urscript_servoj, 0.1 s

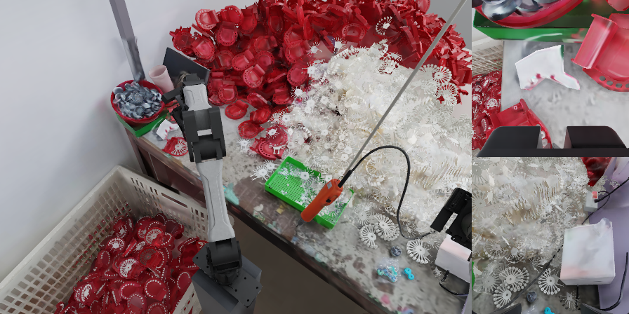R joints 1 74 71 -41 -1 -1, 340 -197 659, 72 2 -69, 3 -100 0, 74. L joints 51 140 123 -56 -25 -33, 282 624 465, -17 46 -87, 98 -1 -19, 2. Camera -202 7 1302, 49 39 -78, 62 -78 0
servoj([0.0132, 1.2835, 1.2447, -0.7172, -0.0124, -0.0152]) # right
rq_move(0) # right
servoj([0.8823, 2.4519, 2.1410, -0.9791, -0.4353, -0.5695]) # left
rq_move(250) # left

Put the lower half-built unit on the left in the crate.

rq_move(255) # left
